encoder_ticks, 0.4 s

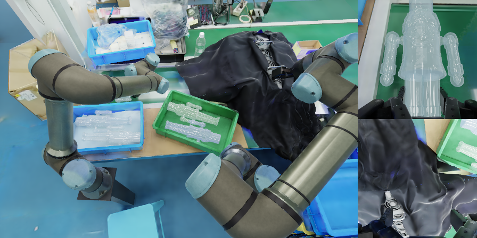R joints 46 -126 111 -94 -71 -40, 375 -440 406, 45 3 -89, 0 100 3, 88. L joints 55 -60 100 -110 -70 46, 556 274 18, -6 47 -88, 99 12 0, 51. Camera -165 -13 1011, 48 0 -88, 3 -100 2
2568,616,3310,973,1241,1598,88,2677,1362,3183,795,1253,2568,51

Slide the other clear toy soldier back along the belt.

2568,616,3310,973,1241,1598,88,2676,1360,3185,792,1252,2567,68
